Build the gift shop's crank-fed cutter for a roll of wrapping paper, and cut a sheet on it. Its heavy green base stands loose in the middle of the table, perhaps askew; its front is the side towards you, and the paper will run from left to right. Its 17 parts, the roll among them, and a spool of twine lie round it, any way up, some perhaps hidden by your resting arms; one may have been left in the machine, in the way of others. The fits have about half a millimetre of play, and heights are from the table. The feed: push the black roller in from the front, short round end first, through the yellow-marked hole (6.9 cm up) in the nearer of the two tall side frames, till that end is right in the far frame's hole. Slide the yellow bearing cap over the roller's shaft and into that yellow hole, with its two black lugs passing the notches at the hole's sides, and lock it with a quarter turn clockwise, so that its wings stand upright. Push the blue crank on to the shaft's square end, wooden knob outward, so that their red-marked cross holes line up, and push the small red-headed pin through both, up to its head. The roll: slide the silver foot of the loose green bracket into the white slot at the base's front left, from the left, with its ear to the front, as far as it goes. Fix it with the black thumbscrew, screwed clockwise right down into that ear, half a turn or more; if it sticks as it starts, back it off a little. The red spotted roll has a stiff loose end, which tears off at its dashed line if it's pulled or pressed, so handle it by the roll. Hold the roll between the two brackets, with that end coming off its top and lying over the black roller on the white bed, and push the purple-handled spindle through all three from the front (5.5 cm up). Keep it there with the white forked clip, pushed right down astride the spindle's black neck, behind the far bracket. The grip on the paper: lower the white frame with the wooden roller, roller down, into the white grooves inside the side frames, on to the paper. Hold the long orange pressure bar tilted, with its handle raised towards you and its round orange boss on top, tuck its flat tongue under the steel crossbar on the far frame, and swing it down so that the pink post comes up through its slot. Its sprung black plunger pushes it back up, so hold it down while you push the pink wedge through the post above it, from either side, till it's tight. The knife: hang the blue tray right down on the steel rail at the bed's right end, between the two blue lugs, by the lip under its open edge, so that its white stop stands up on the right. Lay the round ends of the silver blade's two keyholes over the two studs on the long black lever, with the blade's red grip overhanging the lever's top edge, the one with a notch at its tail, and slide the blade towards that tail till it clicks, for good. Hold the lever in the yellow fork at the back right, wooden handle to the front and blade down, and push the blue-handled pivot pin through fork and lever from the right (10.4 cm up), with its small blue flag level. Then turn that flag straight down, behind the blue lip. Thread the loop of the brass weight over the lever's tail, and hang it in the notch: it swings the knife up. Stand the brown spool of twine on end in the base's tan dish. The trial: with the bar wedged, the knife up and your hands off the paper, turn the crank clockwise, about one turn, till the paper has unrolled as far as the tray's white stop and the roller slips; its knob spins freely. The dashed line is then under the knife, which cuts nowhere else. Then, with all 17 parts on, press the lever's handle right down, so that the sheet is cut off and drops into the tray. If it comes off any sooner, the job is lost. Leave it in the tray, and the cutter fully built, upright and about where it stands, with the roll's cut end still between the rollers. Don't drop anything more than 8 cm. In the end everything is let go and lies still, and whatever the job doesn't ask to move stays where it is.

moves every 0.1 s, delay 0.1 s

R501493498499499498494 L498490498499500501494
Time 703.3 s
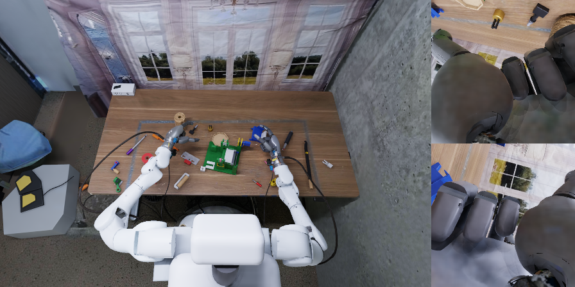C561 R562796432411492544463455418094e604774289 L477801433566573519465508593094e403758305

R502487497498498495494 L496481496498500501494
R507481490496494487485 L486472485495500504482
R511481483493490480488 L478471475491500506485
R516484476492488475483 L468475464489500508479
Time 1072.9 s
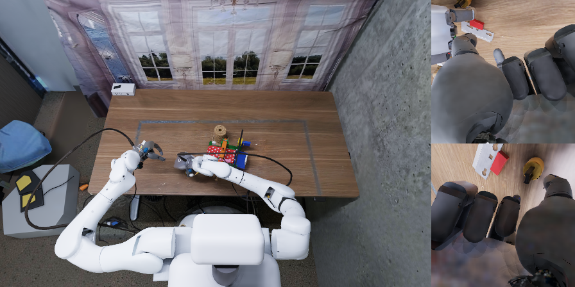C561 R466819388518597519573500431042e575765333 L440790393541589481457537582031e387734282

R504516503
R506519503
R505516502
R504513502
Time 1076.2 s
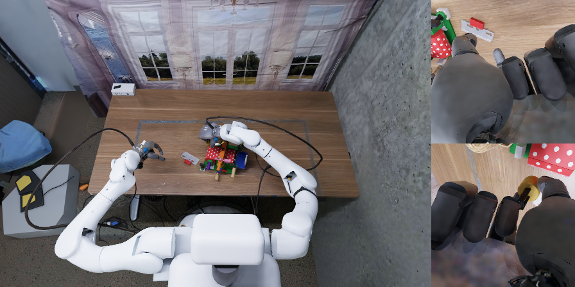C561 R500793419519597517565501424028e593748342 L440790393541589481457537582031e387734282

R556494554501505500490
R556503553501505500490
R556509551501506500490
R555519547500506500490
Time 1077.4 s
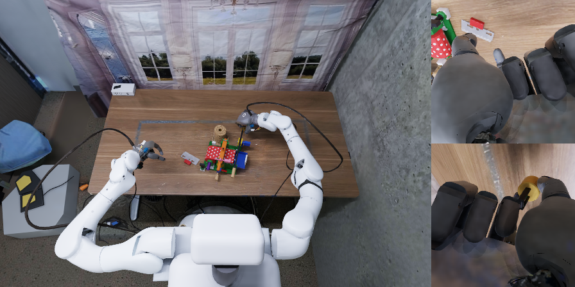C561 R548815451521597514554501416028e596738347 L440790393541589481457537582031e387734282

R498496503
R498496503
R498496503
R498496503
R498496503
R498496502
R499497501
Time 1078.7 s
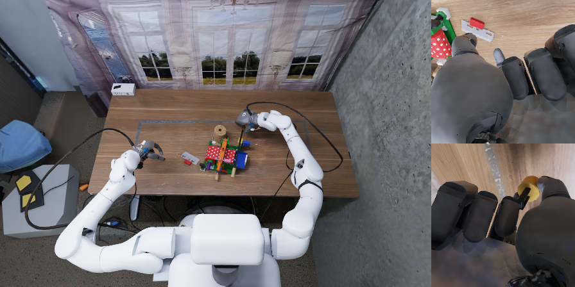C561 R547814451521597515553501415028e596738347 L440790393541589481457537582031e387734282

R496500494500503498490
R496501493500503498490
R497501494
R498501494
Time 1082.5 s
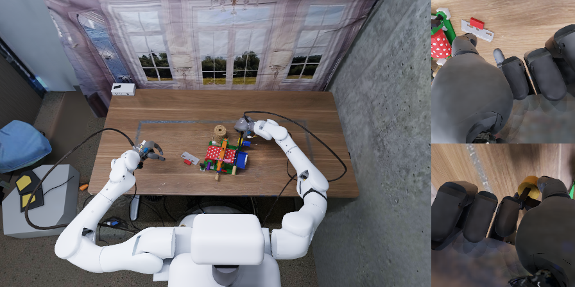C561 R545819444523596515548502413028e602745339 L440790393541589481457537582031e387734282

R500510497
R499510497
R499507498
R499504499
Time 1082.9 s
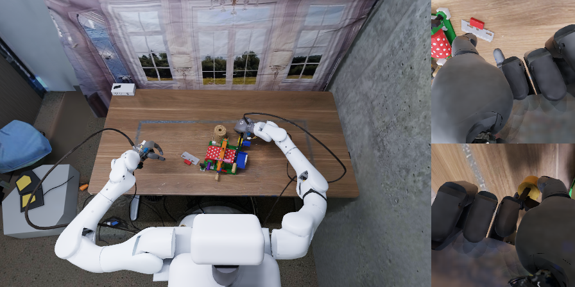C561 R545821443523596515548502412028e602746338 L440790393541589481457537582031e387734282

R500502500
hold
hold
hold
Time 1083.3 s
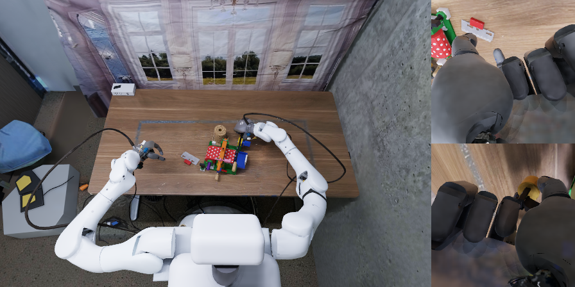C561 R545822443523596515548502412028e602746338 L440790393541589481457537582031e387734282

hold
hold
hold
hold
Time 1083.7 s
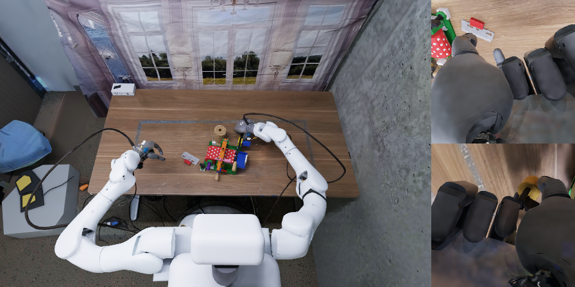C561 R545822443523596514548502412028e602746338 L440790393541589481457537582031e387734282

hold
R500500500500500500520
R500500500500500500520
R500500500500500500517
hold
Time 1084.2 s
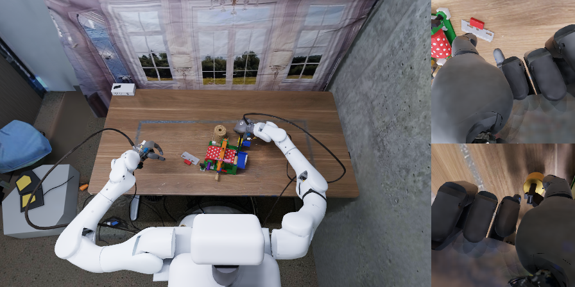C561 R545822443523596515548502412041e602746338 L440790393541589481457537582031e387734282

hold
hold
hold
hold
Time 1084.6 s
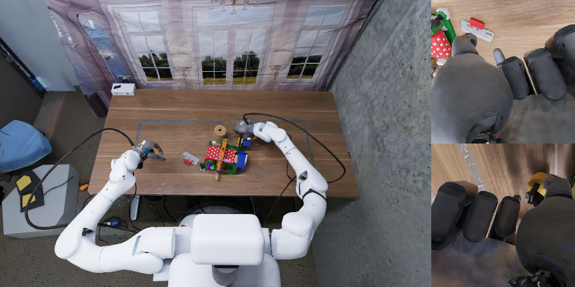C561 R545822443523596515548502412042e602746338 L440790393541589481457537582031e387734282

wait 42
R504494501
R508488503
R516476506
R521466509
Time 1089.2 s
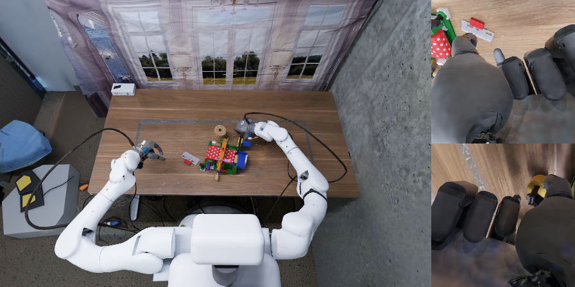C561 R547820443523596514549501413042e603745339 L440790393541589481457537582031e387734282

R504451499501495495500
R484440488501490490500
R454444476502486489505
R444456471503486489505
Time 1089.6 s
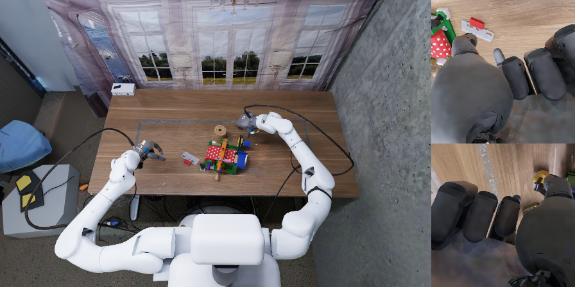C561 R546803440531594515555495417043e605739340 L440790393541589481457537582031e387734282

R434473465503486491500
R432482463504487491500
R432491463505488492500
R430497462506487493500
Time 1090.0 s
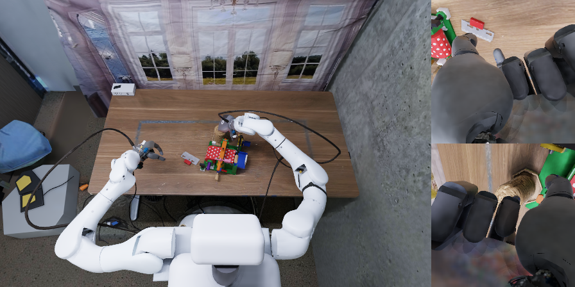C561 R522793427541588525567490427046e599739345 L440790393541589481457537582031e387734282

R431505462507488494500
R432510461507489495500e468507508
R433519461507490497506e467509505
R435523463508490497506
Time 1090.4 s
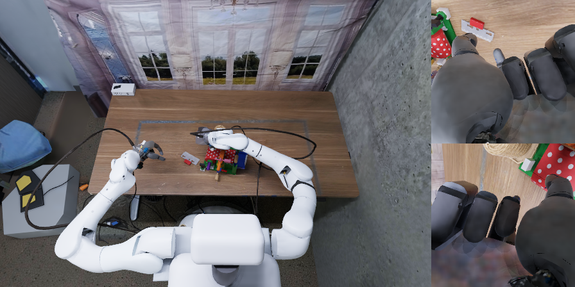C561 R496795414543581540576491436047e586743348 L440790393541589481457537582031e387734282

R437532465508491498500
R439539465508491499500
R451549472507493499500
R459553477507494500500
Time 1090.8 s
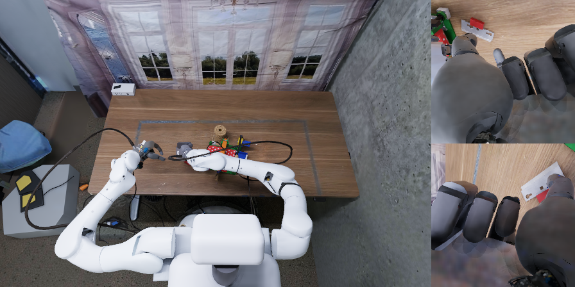C561 R469808402538573557584498446051e571751346 L440790393541589481457537582031e387734282

R478547488504497500500
R491540494
R499521501
R500507501e499498502
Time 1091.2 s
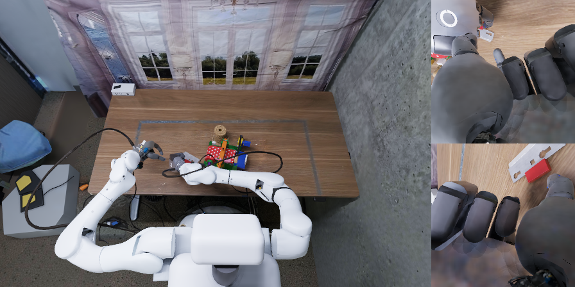C561 R463822400537571560586500448051e564756342 L440790393541589481457537582031e387734282

Re500496503
hold
hold
hold
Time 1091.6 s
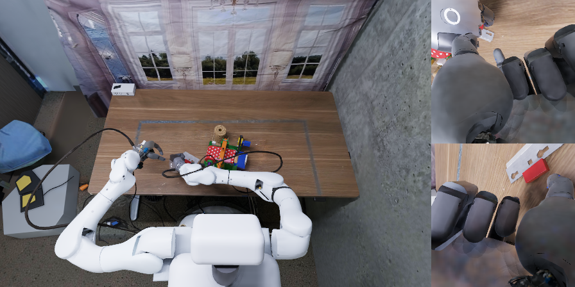C561 R463823400537571560585500448051e564756342 L440790393541589481457537582031e387734282

hold
R502503503
R503506505
R507510509
R509512511
R508510509
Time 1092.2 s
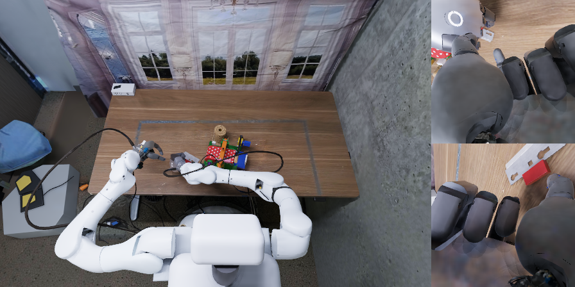C561 R464825402536571560586500448051e564756342 L440790393541589481457537582031e387734282

R506508507
R504508505
R505508505
R505507504
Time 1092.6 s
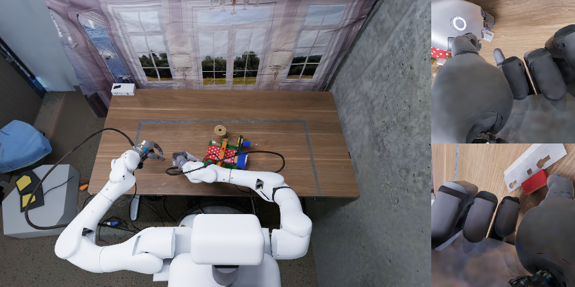C561 R465828405536571560585500448051e565756342 L440790393541589481457537582031e387734282

R505507504
R505508504
R504506502
R503505500500500499494
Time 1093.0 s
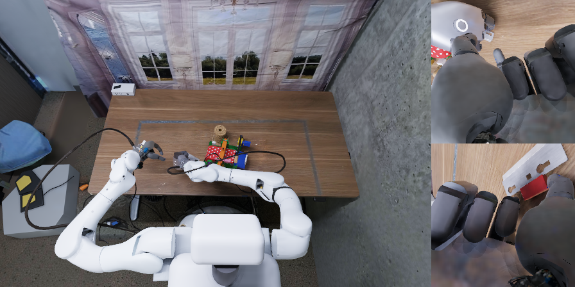C561 R467830406536571560585500448051e565756342 L440790393541589481457537582031e387734282

R501503500500500500494
R501503499500500500491
R501503499500500500493
R501502500500500500460
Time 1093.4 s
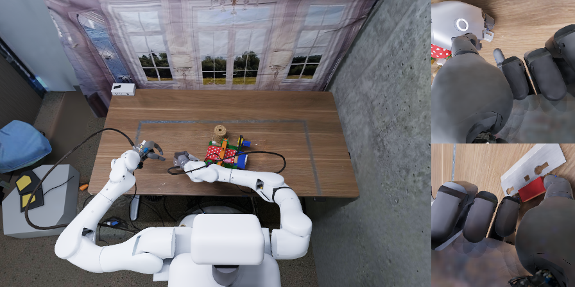C561 R467831406536571560585500448041e565756342 L440790393541589481457537582031e387734282

R501502500500500500461
R501501500500500500465
R501501500500500500465
R501501500500500500465
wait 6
R501494499
R501486499
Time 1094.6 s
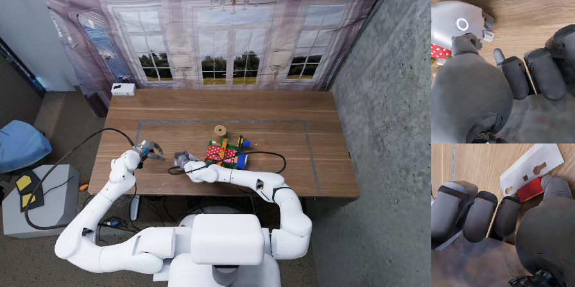C561 R467831406536571560585500448038e565756342 L440790393541589481457537582031e387734282

R503463500
R504443503
R514430507497506506490
R523428507492511511490
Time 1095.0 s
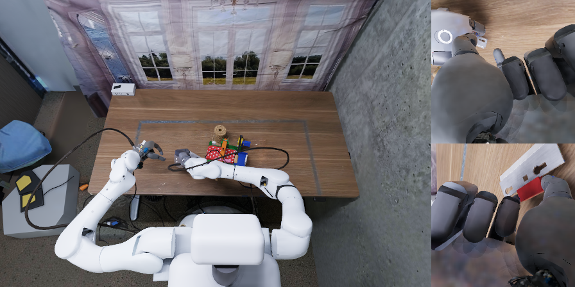C561 R470818405537573558585499447038e571753344 L440790393541589481457537582031e387734282

R529437509488517516490
R530445509486521520490
R530456506484523521490
R530463504483523520490e528501491
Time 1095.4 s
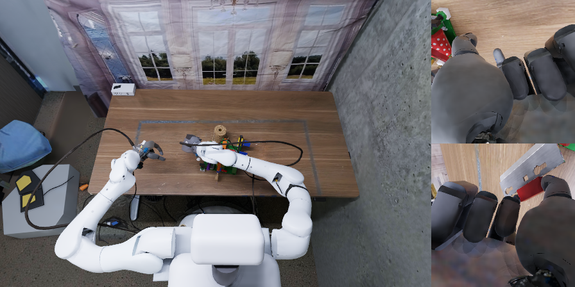C561 R481796407530589534568505427038e583750344 L440790393541589481457537582031e387734282

R529468504483523520490e527501490
R530471505484523520490
R530476504484522520490
R531479503484522520490
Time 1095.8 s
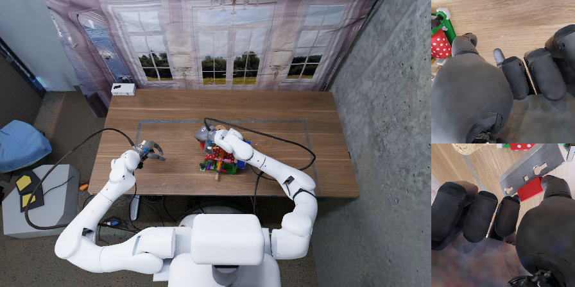C561 R493784408510599505540500409038e593752339 L440790393541589481457537582031e387734282

R531483503483523520490e524505482
R531486503483523521490e523504482
R533489504484523520490
R533491504484522520490
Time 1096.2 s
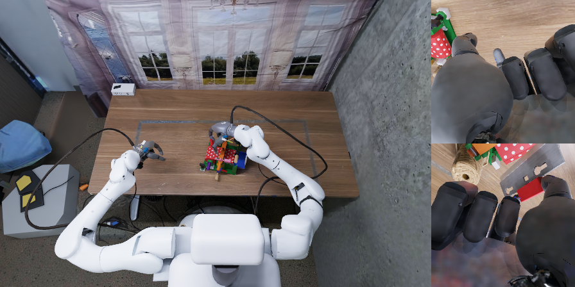C561 R505778409479596482512485402038e601755332 L440790393541589481457537582031e387734282

R533497502483522520490
R534500503483523520490
R536507502483523520490e508518468
R537512501483523521490e505519466
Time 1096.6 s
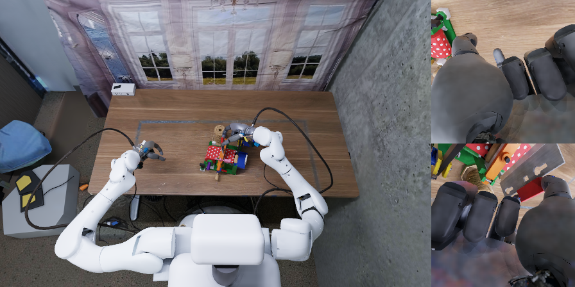C561 R518778409446580473489462408038e604761321 L440790393541589481457537582031e387734282

R537522501488516514490
R534528500493509507490
R523525499497504503490
R514520500
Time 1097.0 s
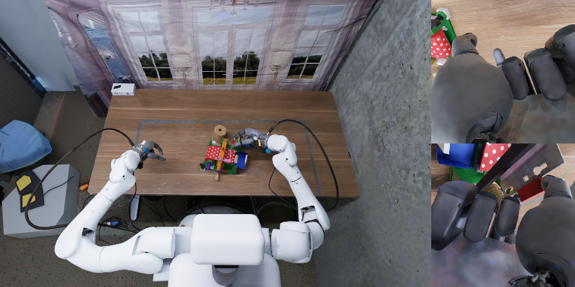C561 R533787409429566475480447418038e606767309 L440790393541589481457537582031e387734282

R507513500
R505510500
R502504500
hold
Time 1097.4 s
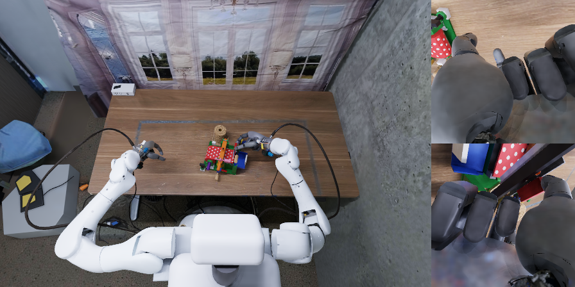C561 R535792409429565475480446418038e606768306 L440790393541589481457537582031e387734282

hold
R499498501
R499498501
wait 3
R501499500
R502499500
R503499500500500499490
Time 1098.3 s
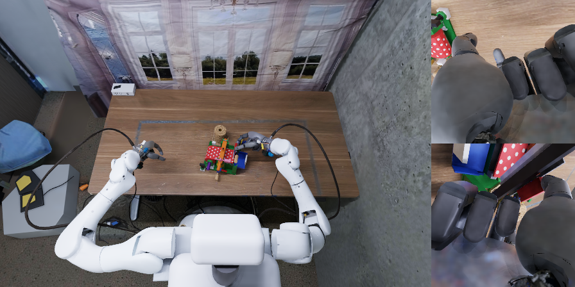C561 R535791409429565475480447418038e607769305 L440790393541589481457537582031e387734282

R503500499
R502500499
hold
hold
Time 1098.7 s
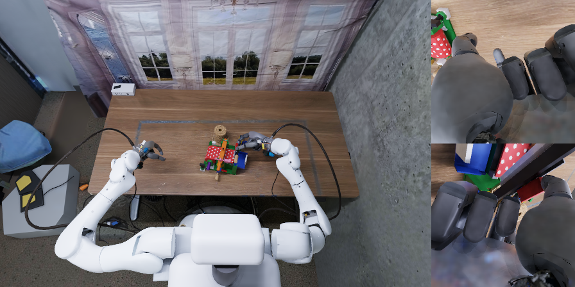C561 R536791409429566475479447418038e607768305 L440790393541589481457537582031e387734282

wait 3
R501500500499501499490
R501500501
R501499501
R501500500
R502500500
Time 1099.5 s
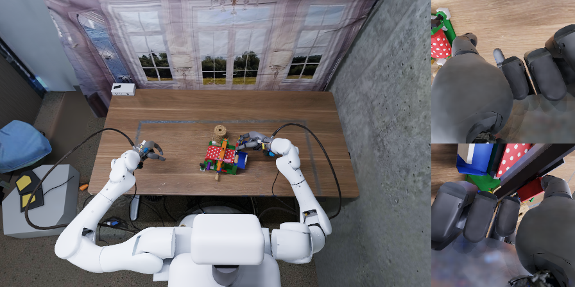C561 R536791409429566475478446419038e607768306 L440790393541589481457537582031e387734282

R502500500
R503500500
R503500500
R502500500
R502501500501501501490
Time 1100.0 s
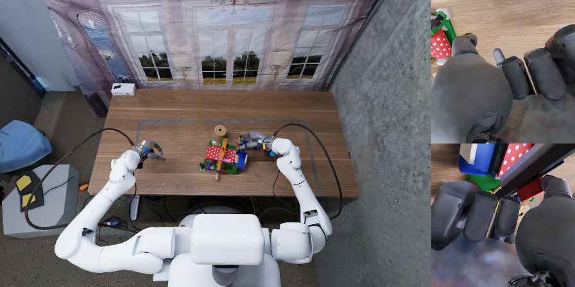C561 R537791409429566475478446419038e608768305 L440790393541589481457537582031e387734282

R502501500
R502501500501502502490
R502500500500502503490
R502501500500502503490
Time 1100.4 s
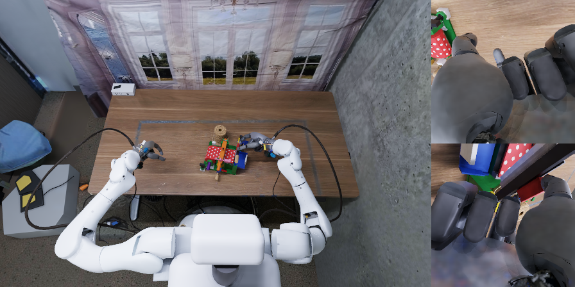C561 R538791408428565476478446418038e607769304 L440790393541589481457537582031e387734282

R503501500
R500500500500500500490
R500500500
R500500501
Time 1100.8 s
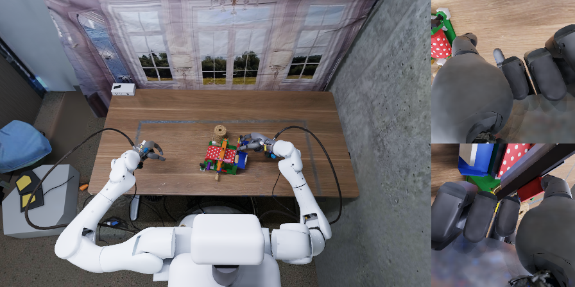C561 R538791408426564477478446419038e607769302 L440790393541589481457537582031e387734282

hold
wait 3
R500501500500500501490
R501501500
R501501500500499502490
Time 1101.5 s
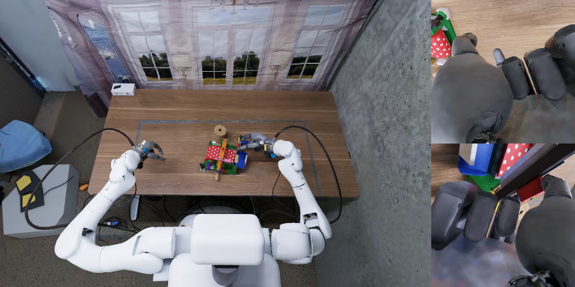C561 R538791408426564477479446418038e607769303 L440790393541589481457537582031e387734282

R501501501
R501502500
R501501500500501502490
R502501500
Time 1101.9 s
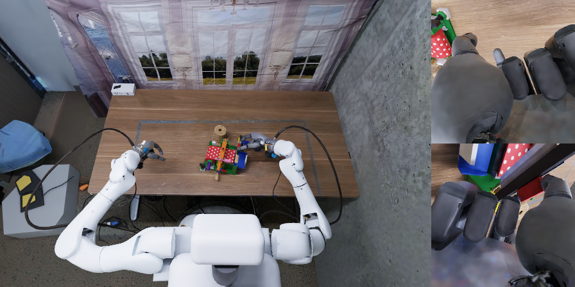C561 R538792409425562477480446418038e607770302 L440790393541589481457537582031e387734282

R502501499500502502490
hold
R500500500500500500490
hold
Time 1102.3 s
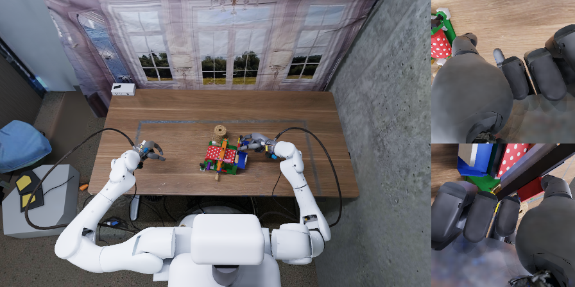C561 R538792408424561477480446418038e606770301 L440790393541589481457537582031e387734282

hold
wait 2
R501502500500501501490
R501502500
R501503500500500502490
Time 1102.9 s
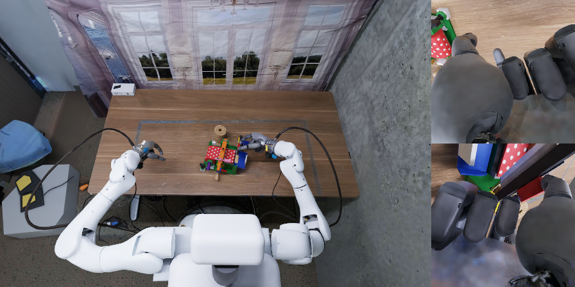C561 R538792408424561478480446418038e606770301 L440790393541589481457537582031e387734282

R501503500
R501503501
R501502502501501501490
R501502503
